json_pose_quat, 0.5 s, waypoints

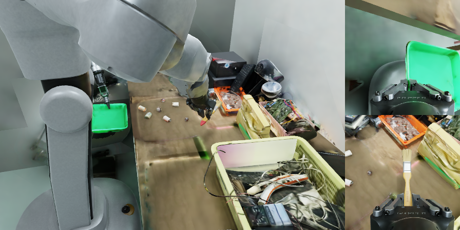R 434 -113 125, 38 39 -84, 72 -69 0, 17. L 98 356 -59, 19 -56 -81, -3 -82 57, 5. Camera 152 -798 600, 20 82 -54, 97 -23 0
{"right": {"position": [0.434, -0.113, 0.125], "rotation": [0.113, -0.882, -0.376, -0.261], "gripper": 0.017}, "left": {"position": [0.098, 0.356, -0.059], "rotation": [0.296, 0.950, 0.014, 0.096], "gripper": 0.005}}

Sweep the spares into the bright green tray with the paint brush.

{"right": {"position": [0.446, -0.048, 0.076], "rotation": [0.151, -0.767, -0.591, -0.201], "gripper": 0.000}, "left": {"position": [0.161, 0.310, -0.060], "rotation": [0.296, 0.950, 0.014, 0.100], "gripper": 0.000}}
